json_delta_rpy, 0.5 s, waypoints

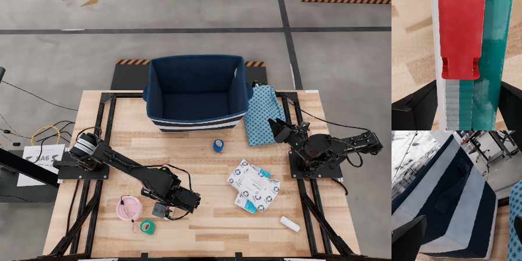R 125 -297 193, 81 59 -6, 40 -61 -69, 80. L -155 118 110, -1 0 -100, 32 95 0, 46. Camera -303 13 1024, 42 0 -91, 0 -100 -1

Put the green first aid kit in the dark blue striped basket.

{"right": {"position": {"x": -21.9, "y": 34.1, "z": -11.1}, "rotation": {"roll": -24.9, "pitch": -3.2, "yaw": 9.0}, "grip": 0.93}, "left": {"position": {"x": 9.4, "y": -4.6, "z": 61.3}, "rotation": {"roll": -3.7, "pitch": 0.7, "yaw": -1.1}, "grip": 0.02}}
